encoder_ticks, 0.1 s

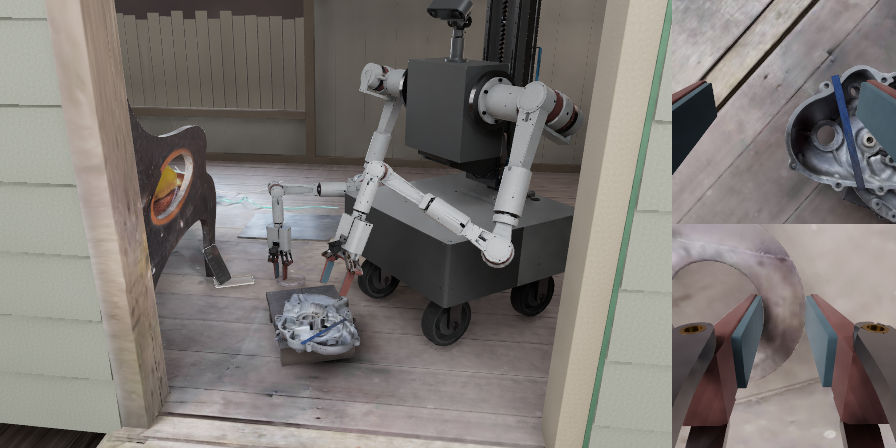R joints 109 -86 -74 -75 -2 95 -51, 468 -412 70, -1 1 -100, 56 -83 -1, 26. L joints -117 -77 143 -110 -9 103 -59, 621 241 329, 41 3 -91, 8 -100 0, 77. Torso joints 21. Base. Camera 1294 1423 1000, -47 -81 -34, -87 50 0
3287,1065,1210,1195,2031,3126,1470,26,719,1168,3671,795,1944,3220,1376,77,21,0,0,2048

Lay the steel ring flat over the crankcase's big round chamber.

3301,1029,1208,1134,1992,3188,1550,11,719,1168,3671,795,1944,3220,1376,78,21,0,0,2048
